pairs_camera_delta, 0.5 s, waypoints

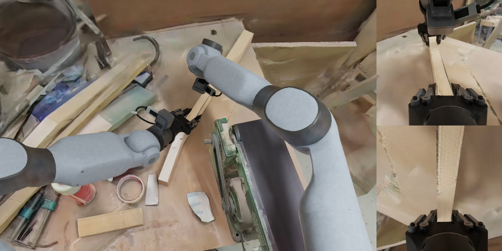R 129 -204 1037, 27 -9 96, -88 -42 21, 29. L 28 -44 952, 53 -35 77, 78 57 -27, 36. Camera 883, 0 -43 -90

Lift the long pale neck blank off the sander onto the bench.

R: position x=-4 y=+2 z=+0 rotation rx=+0.0 ry=-0.4 rz=-0.3 grip=+22 | L: position x=+2 y=+2 z=+0 rotation rx=-0.1 ry=+0.0 rz=+0.3 grip=+23
